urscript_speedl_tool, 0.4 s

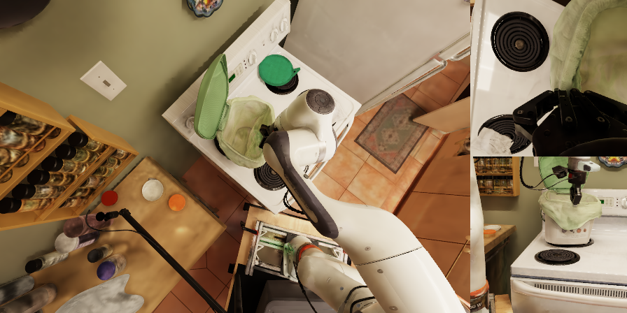R 139 709 201, -16 99 1, -91 -16 39, 5. Camera 897, 0 98 18, 100 0 0

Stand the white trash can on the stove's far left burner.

speedl(in_tool([0.041, 0.027, 0.009, 0.00, -0.10, 0.63]), a=5)
rq_move(255)
